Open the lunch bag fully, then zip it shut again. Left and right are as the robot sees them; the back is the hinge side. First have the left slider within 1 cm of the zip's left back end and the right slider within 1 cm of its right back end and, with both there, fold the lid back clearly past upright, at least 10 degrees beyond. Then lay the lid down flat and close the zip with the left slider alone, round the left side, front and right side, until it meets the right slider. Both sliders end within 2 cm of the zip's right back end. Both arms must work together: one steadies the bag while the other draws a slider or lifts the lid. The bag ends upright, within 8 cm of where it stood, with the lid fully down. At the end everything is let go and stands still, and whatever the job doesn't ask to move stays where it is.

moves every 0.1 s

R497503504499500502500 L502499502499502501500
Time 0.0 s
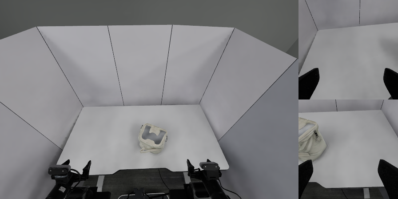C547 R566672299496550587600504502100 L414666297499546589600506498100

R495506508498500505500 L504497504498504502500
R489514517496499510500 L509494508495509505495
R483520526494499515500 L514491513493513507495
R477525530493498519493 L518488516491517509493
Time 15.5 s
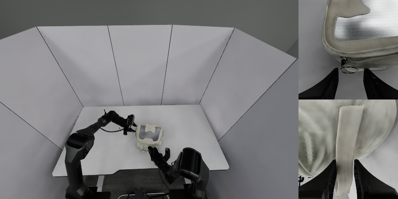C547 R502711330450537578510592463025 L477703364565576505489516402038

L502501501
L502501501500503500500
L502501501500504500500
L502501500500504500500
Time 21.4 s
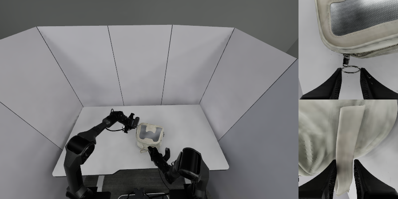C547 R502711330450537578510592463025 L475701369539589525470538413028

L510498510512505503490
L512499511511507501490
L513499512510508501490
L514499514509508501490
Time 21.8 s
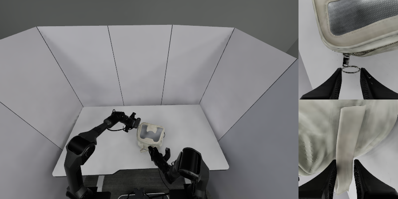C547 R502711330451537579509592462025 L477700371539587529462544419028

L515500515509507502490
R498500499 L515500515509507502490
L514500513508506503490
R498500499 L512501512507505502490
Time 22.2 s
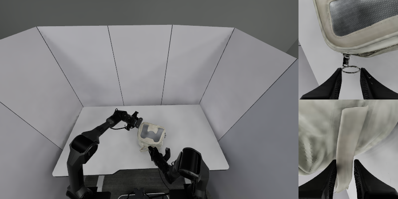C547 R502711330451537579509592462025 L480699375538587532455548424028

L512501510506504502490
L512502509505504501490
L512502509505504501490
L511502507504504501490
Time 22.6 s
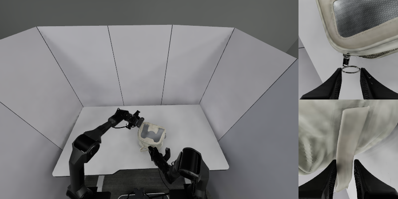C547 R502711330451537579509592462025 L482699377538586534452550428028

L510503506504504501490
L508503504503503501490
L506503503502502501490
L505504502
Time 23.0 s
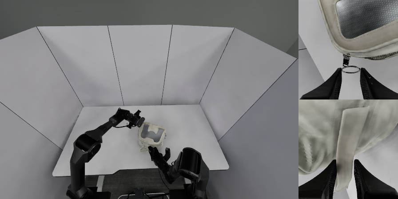C547 R502711330451537579509592462025 L483699378538586535450550430028

L505504501
L504504501
L504504501
L504504501
L504504501
L504504501
L504504501
L504504501
L504504501
L504504501
R500499500500500500490 L504504501
L503504501
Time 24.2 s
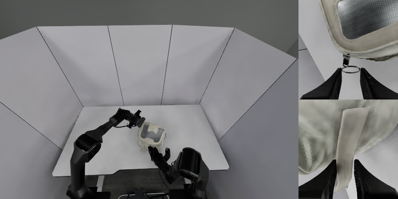C547 R502711330450537579510592463025 L484699378538586535450551430028

L503504500
L502504500
L502504500
L502504500
L502504500
L501504499
L501504499
L501504499
L500504499
R500500500500499500490 L500504500
R500500500500498500490 L500504500
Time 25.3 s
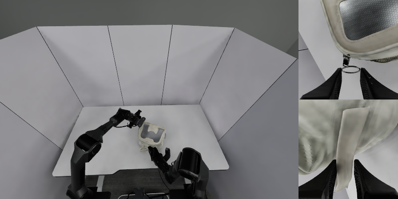C547 R502711330450537578510592463025 L484698379538585536450552431028

R500500500500496500490 L500504501
R500500500500496500490 L500504501
R500500499500495501490 L500504501
R500500499500496501490 L500504500
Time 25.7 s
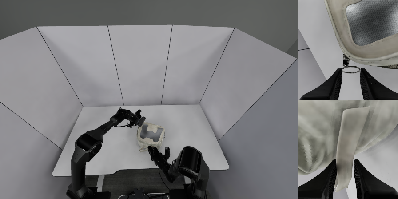C547 R501711330447537576512592463025 L484698380538585536450552431028

R501499499500496501490 L499504500
R502499498500496501490 L499504500
R503499499500496501490 L498503501
R503499498500496501490 L497503502
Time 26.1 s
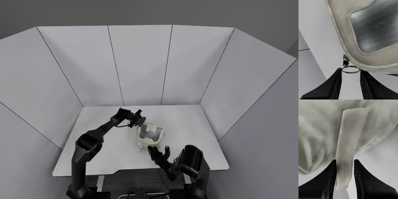C547 R501711330444537574512592463025 L485699380538585536450552431028

R503499498500496500490 L497503502
R502499498501496500490 L498503503
R502500498501496500490 L499503502
R501500498501496499490 L499503502
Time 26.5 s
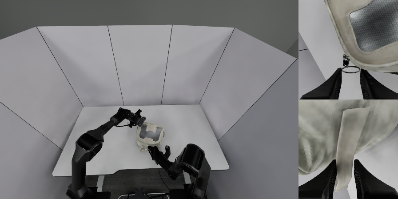C547 R502711331441538572513592462025 L484699380538585535449551431028

R501499497501497499490 L499502502
R501500497 L499503502
R501500497 L499503502
R501500497 L499502502
R501500497 L498502502
R501500497 L498503502
R501500497 L499503502
R501500497 L498502502
R501500497 L498502502
R501500497 L498503502
R501500497 L499503501
R501500497 L499503501
R501500498 L498502502
R501500498 L499502502500501499490
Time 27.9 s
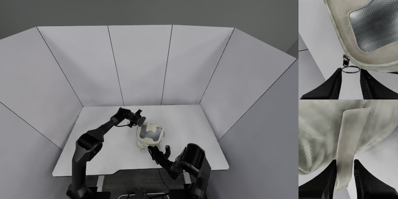C547 R502711331441538571513592462025 L485699380538586535448551431028

R501500498 L500503502500502499490
R500500498 L501502503500505499490
R500500498 L503503504500507499490
R500500498 L505503504499509498490
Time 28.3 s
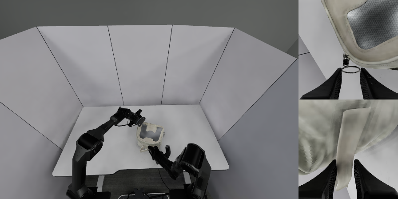C547 R502711331441538571513592462025 L485699381540585533444552435028

R500500498 L506503504499509498490
R500500498 L507503504498507500490
R500500498 L505503503499504500490
R500499498 L503504502
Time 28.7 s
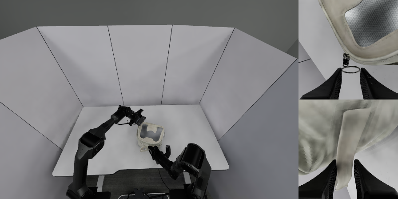C547 R502711331441538571513592462025 L486699381542586529439551439028

R499500497 L502504502
R499500497 L502504502
R499499498 L502504502
R499499498 L502504502
R499500498 L502503502
R499500498 L502503502
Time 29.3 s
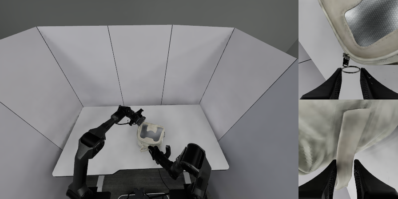C547 R502711331441538571513592462025 L487699381542586529439551439028

R499499498 L501503502
R499499498 L501503502
R499500498 L501503502
R499500498 L500503502
R499499498 L500503502
R499499498 L500503502
R499500498 L500503502
R499500498 L500503502
R499499498 L500503502
R499499498 L500503502
R499500498 L500502502500500500504
R498500498 L500502502
R498499498 L500503502
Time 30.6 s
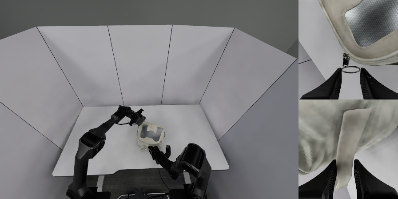C547 R502711331441538571512592462025 L487699381543586529439551439028

R498499498502498499490 L500503501500499500490
R498500498502498499490 L499502501
R498499498502498499490 L500502501500499500514
R498499498502498499490 L500502501
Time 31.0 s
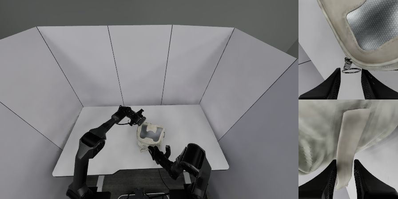C547 R501711329439537570516592465025 L488701381543586527438550439035

R499500498 L499502502500499500495
R506500504498505503490 L495492505502498499487
R507500506497506504490 L496489504502498498493
R508500507497507505490 L496487505502498498500
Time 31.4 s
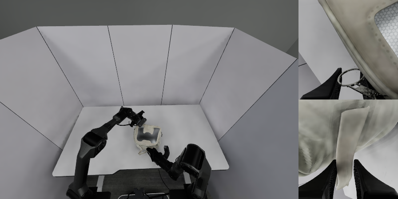C547 R499711328436537568521593468024 L488703380542587526437549439027

R509500508496508505490 L496487505502498498500
R509500508496508505490 L496487504502498498500
R509500508496508505490 L496487504502498498506
R509500508496508505490 L496487504502498498506
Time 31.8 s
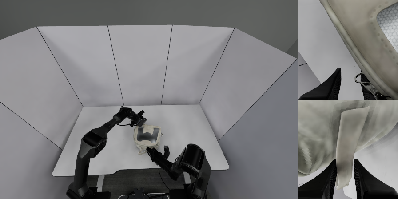C547 R499711327436537567521593468024 L488703380542587526437549439031

R509500508496508505490 L495487504502498498500
R509500508497507505490 L495487504502498498500
R507500507497506504490 L496488504502498498500
R505500505499504503490 L496487504502498498500
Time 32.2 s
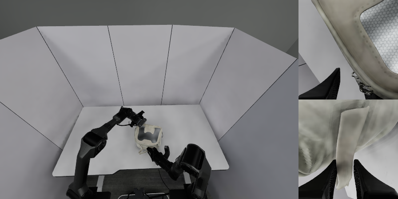C547 R500711328437537568517592465024 L488704380542587526437548439033

R504500504499503502490 L493485505502496498505
R504500504500503502490 L491482506502495498505
R504500504500503502490 L485477507502490498500
R504499504500503502490 L480473508503486498500
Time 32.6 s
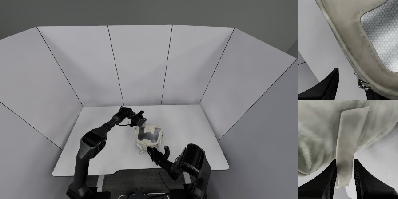C547 R500711328437537568517592465024 L487702380541587527440548436037

R504499504500503502514 L476475504505481498500
R504500504500503501500 L475478500507479498500
R504500504500503502507 L474483495509476496500
R504501503499503501500 L477485491510476495500
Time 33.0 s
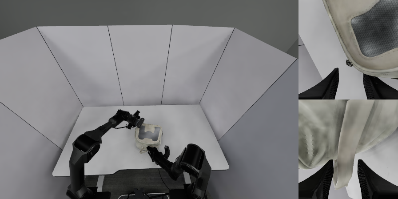C547 R500710328437536569516593466035 L481700377535586538455551427037

R506500501498503500505 L476486488511476491500
R508499499497503500506 L475486488511477489500
R512497493495502498505 L474487487510478485500
R517499486492501494500 L475488487508479482500
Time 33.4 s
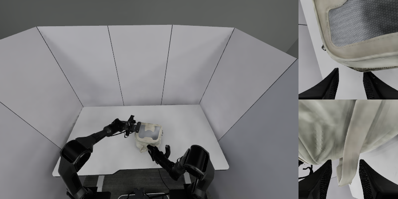C547 R501705329437532571513594469041 L473701370531579553479560423037

R520504481491499489500 L478490485506482480505
R522512478490497483500 L480491483505483479505
R522516478492494479500 L484492482503485477500
R521517478495491476500 L486493482501486476500
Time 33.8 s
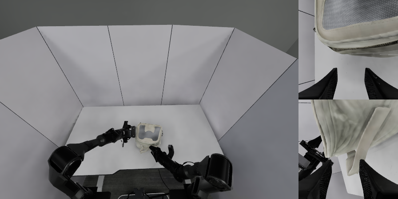C547 R505700324437537568524593472041 L469703361536572560504562422041

R521518479497490475500 L491493484500489477500
R516521484496493481500 L495491490499493482500
R517521485496493481500 L498491487497494481500
R519519486497492480500 L501493483495495479500
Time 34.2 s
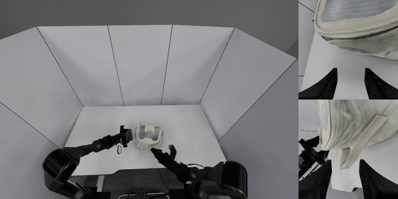C547 R509699321438542566542589483041 L468705355544567560523557421041

R520518484498489476500 L503495478493494477500
R520520484498489475500 L506495476491495476500
R520520484499488475500 L508494475490497477500
R519518486499488476500 L510492475488497477500
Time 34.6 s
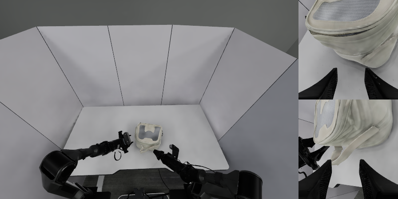C547 R514699320440549563562578498041 L471707345556562555538539416041

R518516488499487476500 L512492474488499478500
R516515489499487477500 L513492473486499478500
R515513490499487477500 L513492473486500479500
R515511492500486477500 L513491473484500480500
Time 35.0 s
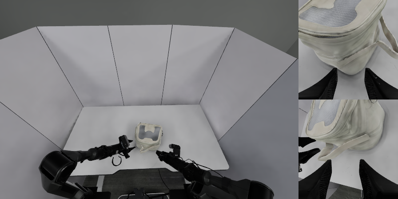C547 R519699320444556561577563513041 L476707335569557546545516412041

R515510493500485477500 L513492472483501481500
R514509494500485478500 L513493472483502483505
R515509496500485478500 L513493472483502484505
R516508498499485478500 L510494479486502488500
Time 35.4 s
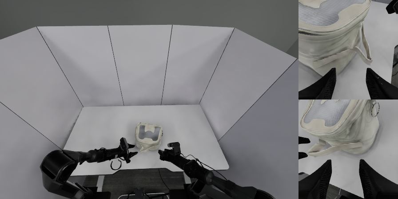C547 R523698322449561560586542531041 L480707326579551535545492411046

R516508500499484478500 L507494484490501490500
R515507501498483480500 L504494491495501494500
R512505501497482482500 L502494495498501496500
R510504502497481484500 L501494499
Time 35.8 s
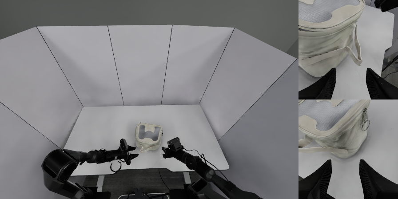C547 R530695328455566560587517547041 L481706323581549531544483412046

R508504502496481485500 L501494500
R507506504496480485500 L500495500
R506506505496479487500 L500495500
R505506506496478488500 L500494501
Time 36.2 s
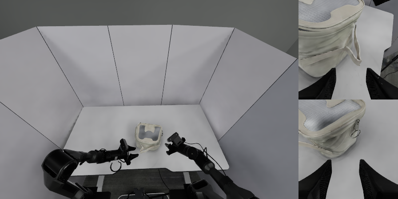C547 R535694335459571557578495562041 L482706323582549531543483411046

R503506506496477490500 L500494501
R498507500494483495500 L500494501
R495506499494484497496 L500494501
R494507499493485499500 L500494501
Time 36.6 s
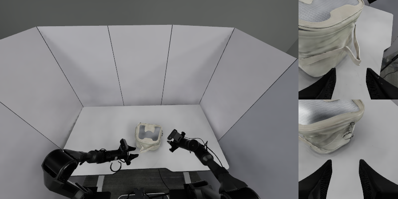C547 R538694341459574554565482574039 L482706323582549530543483411046

R494506499494484499500 L500495501
R493506497494485500500 L500495502
R491506495494486502500 L500496502
R490506495493487503500 L499496502
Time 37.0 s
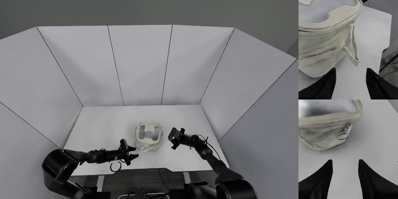C547 R540695345459575552554475580038 L482706323582548529542482411046

R489505495493487503500 L499496502
R489504492492490504500 L499496502
R488504491492491505500 L500497502
R488505491492491505500 L500497502
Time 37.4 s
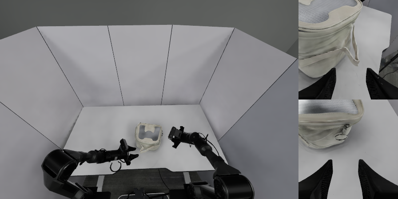C547 R540695347457576549546472584038 L482706323582548529542482411046

R488505490492492506500 L500497502
R488504489492494506500 L499497502
R487503487491496507500 L499497502
R487503487491496507500 L499497502
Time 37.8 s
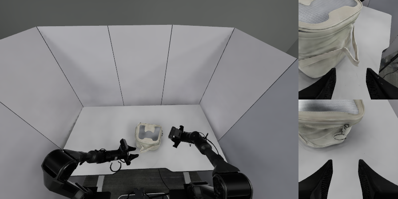C547 R540695348457576549543470585038 L482706323583548530542482411046

R487503486491496507500 L500497502
R487504486491496507500 L500498502
R487504486491497508500 L500498501
R487504486490497508500 L500497501
R487504486490497508500 L499498502
R488504486490497507500 L499498502
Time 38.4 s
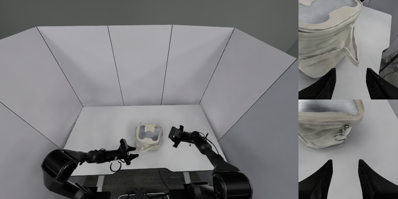C547 R540695348456576549543470585038 L482706323583548530542482411046

R488504486491497507500 L499498502
R488504486491497507500 L500498501
R488504486491497507500 L500498501
R487504486490497507500 L502498501501497500500
R486505487490496507500 L504499501500494500500
R484506489491495507500 L509501500500490500500
R483506491491494507500 L512505500500486501500
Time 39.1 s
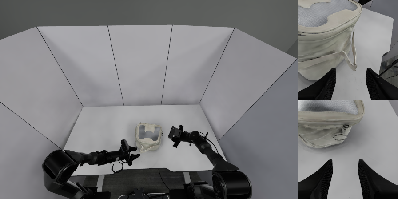C547 R540696349456576548543471586038 L485705322582546534547482414046

R481506493491493507500 L514508502500487501500
R480505494491493507500 L513510506500489502500
R481504492491494507500 L507510505500493502500
R481505491491494507500 L507509506500496502493
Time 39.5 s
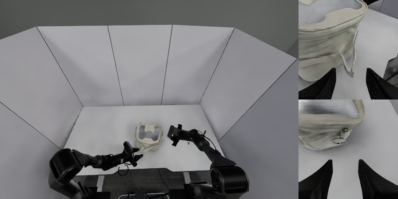C547 R538696351455576546540471587038 L488707323577547542556482419044

R481505491491494507500 L508507507500498501493
R482505491491494507500 L508505506
R482504491491494507500 L507502505501499500494
R482504492491494507500 L506501504501499500494
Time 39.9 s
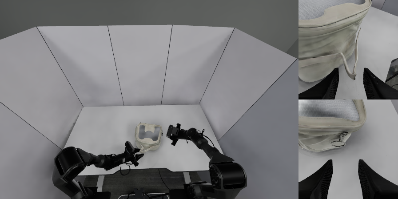C547 R537697352454577545537471588038 L490710324576548543557482420036

R482504491491494508500 L505500504
R481504491491494508500 L504499503501500500492
R480505490491494508500 L503499503501500500493
R481504489491494507500 L502499502
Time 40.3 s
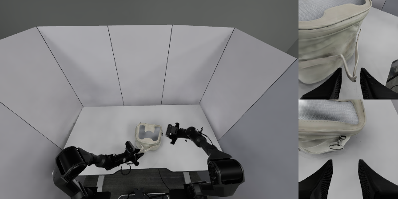C547 R535698354453577544535471589038 L490709324576548543557482420028

R483503488491495507500 L502499502500500500493
R484503488491495507500 L502500502500500500493
R485503487491495507500 L502500502500500500490
R485503486491496507500 L502500502500500500493
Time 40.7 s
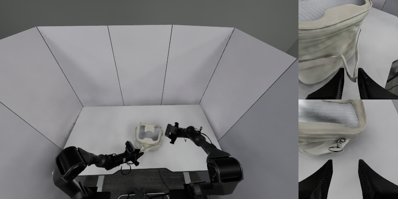C547 R534699355452577543534471589038 L491709324576548543557482420020

R486502486491496507500 L502500502500500500494
R486502486491496507500 L502500502500500500494
R486502486491496507500 L502500502500500500494
R486502486491496507500 L502500502500500500490
R486502485491496507500 L501500502
R486502485491496507500
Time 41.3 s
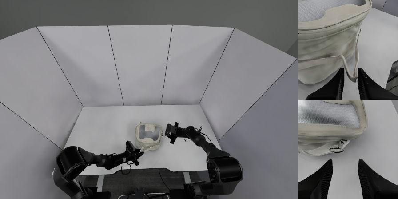C547 R534698355452577543534471589038 L491709325576548543557482420020

R486503485491496507500
R486503485491496507500
R487502485491496507500
R487503485490497507500
R486503485490497508500
R486502485491497508500
R487502485491496507500
R487503485491496507500
R487503485491496507500
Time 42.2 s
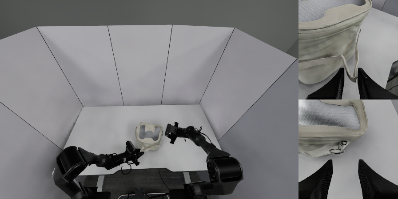C547 R534698355452576543533470589038 L491709325576548543557482420020

R487503485491496507500
R487503485490497507500
R487503485490497507500
R488502486491497507500
